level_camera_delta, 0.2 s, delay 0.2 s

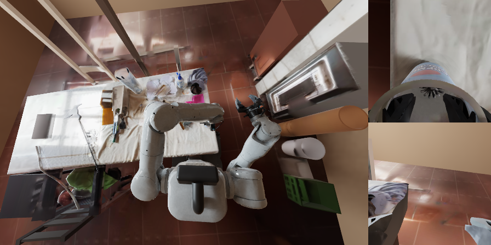R 327 651 303, -22 29 93, 97 -1 23, 79. L 118 812 177, 0 100 0, -99 0 -15, 28. Camera 870, -9 97 22, 100 9 0

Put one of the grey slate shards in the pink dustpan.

L501484500500500500498
